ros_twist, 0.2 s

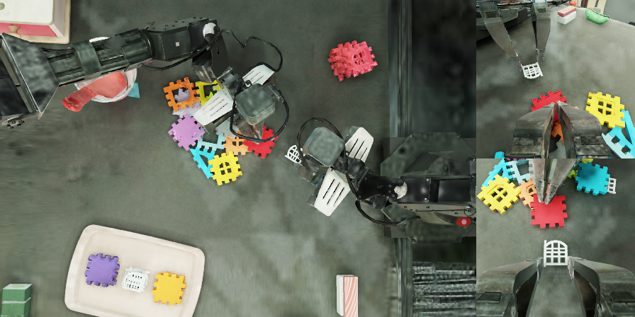R 52 -223 35, 28 45 -85, 86 -52 1, 27. L 88 -138 29, -67 -49 -56, -61 79 4, 0. Camera 13 3 840, 4 -13 -99, 0 -99 13

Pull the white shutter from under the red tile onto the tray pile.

right_twist: {linear: {x: 0.001, y: -0.003, z: -0.003}, angular: {x: -0.01, y: 0.00, z: -0.01}}
right_gripper: {position: 0.022}
left_twist: {linear: {x: 0.001, y: 0.003, z: -0.007}, angular: {x: 0.00, y: 0.00, z: 0.00}}
left_gripper: {position: 0.000}
